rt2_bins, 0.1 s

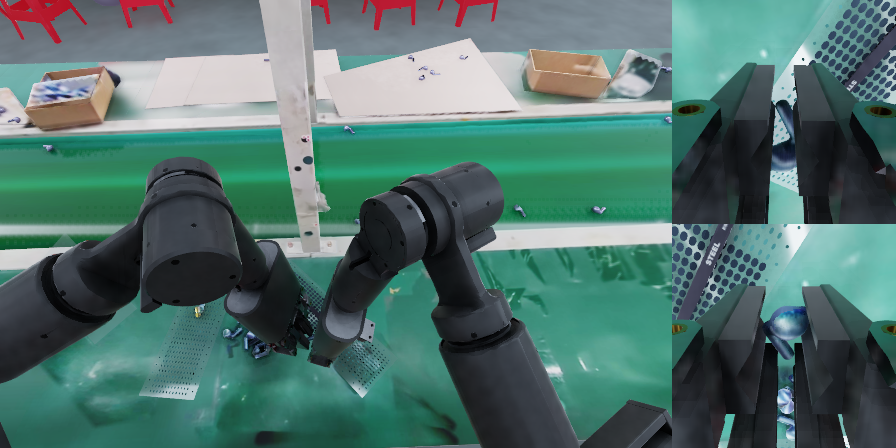R 464 -16 78, 5 19 -98, -98 22 0, 15. L 470 16 78, -4 -19 -98, 97 -22 0, 8. Base. Camera 308 -44 613, 58 1 -81, 1 -100 -1

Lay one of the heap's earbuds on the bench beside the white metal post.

0 128 128 128 128 128 128 220 128 128 128 128 128 128 250 128 128 128
